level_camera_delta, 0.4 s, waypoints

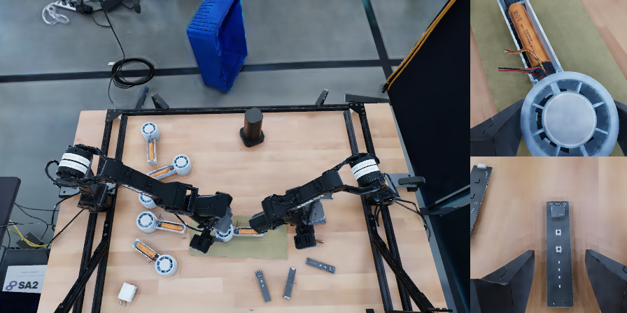R 238 1010 239, 58 81 6, 10 -1 -99, 38. L -39 991 203, 52 82 -23, -42 1 -91, 59. Camera 1035, 0 91 42, 100 0 0

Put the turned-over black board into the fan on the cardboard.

R499511500500500500467 L500500500500500500485
